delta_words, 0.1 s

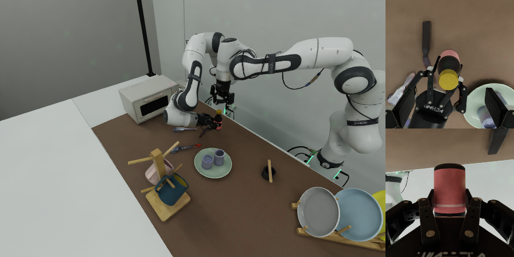R 157 685 828, 86 39 32, -34 -1 94, 50. L 159 562 828, 0 100 -1, 67 0 -75, 87. Camera 787, 0 66 75, 100 0 0

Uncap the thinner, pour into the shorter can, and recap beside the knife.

R left 2 up 1 near 1 tipaway 0 close 40 L left 1 down 2 tipaway 0
